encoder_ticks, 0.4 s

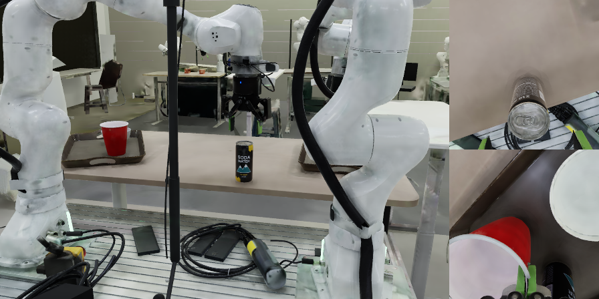R joints 11 -6 -9 -126 6 114 -45, 480 -370 128, -12 11 -99, 70 -70 -16, 3. L joints -28 5 -39 -113 4 117 -52, 238 -107 153, 0 0 -100, -26 -97 -1, 80. Camera -883 -301 429, 94 21 -28, 22 -98 0
2172,1984,1945,613,2119,3347,1540,3,1734,2102,1607,762,2096,3377,1451,80

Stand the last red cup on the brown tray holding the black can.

2172,1999,1946,592,2122,3384,1535,3,1731,2141,1617,716,2125,3454,1441,80
